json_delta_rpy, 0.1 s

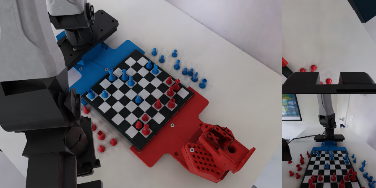R 178 -170 49, 1 -1 -100, -60 -80 0, 5. Camera 377 -208 560, -30 34 -89, 75 66 0

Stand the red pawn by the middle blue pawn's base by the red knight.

{"arm": {"position": {"x": 2.1, "y": 2.7, "z": -4.3}, "rotation": {"roll": 0.1, "pitch": 0.1, "yaw": -0.2}, "grip": 0.00}}
